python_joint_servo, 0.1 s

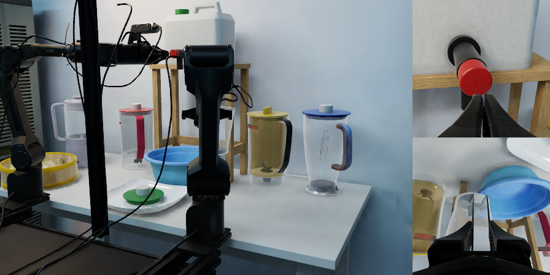R joints 29 65 -44 -10 28 13, 287 -145 214, 65 30 -70, -41 91 1, 22. L joints -65 79 -72 -86 -52 84, 312 19 433, 97 -22 0, -22 -97 0, 0. Camera -817 -725 421, 87 46 -18, 47 -88 -1
right.servo_j([0.502, 1.138, -0.772, -0.179, 0.484, 0.233])
right.gripper.move(0.022)
left.servo_j([-1.142, 1.382, -1.260, -1.508, -0.905, 1.458])
left.gripper.move(0.000)

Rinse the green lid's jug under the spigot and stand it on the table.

right.servo_j([0.407, 1.039, -0.686, -0.192, 0.516, 0.249])
right.gripper.move(0.000)
left.servo_j([-1.141, 1.377, -1.262, -1.506, -0.893, 1.466])
